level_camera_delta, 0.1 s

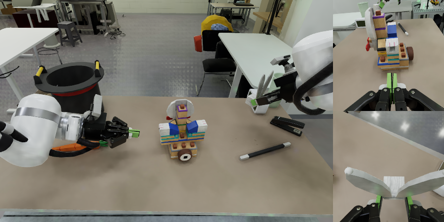R 357 404 580, -38 71 59, 84 0 54, 38. L -101 460 452, 95 27 14, 15 0 -99, 0. Camera 562, 1 62 78, 100 -1 0

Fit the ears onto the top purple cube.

R460466499499507499462 L500500500
